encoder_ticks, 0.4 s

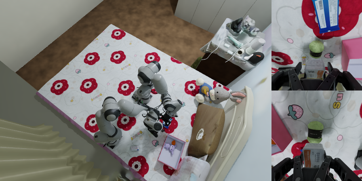R joints -44 -29 93 -140 62 137 101, 324 86 159, 2 23 -97, -99 13 1, 59. L joints -5 -13 -4 -160 -57 131 -48, 329 125 156, -9 -60 -79, 99 -13 -1, 82. Camera 296 -279 1729, -24 32 -91, 80 60 0
1553,1713,3104,450,2753,3611,3199,59,1986,1896,1998,228,1404,3535,1502,82

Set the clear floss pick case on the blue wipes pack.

1551,1713,3106,450,2752,3613,3198,19,1981,1904,1999,232,1400,3538,1510,22
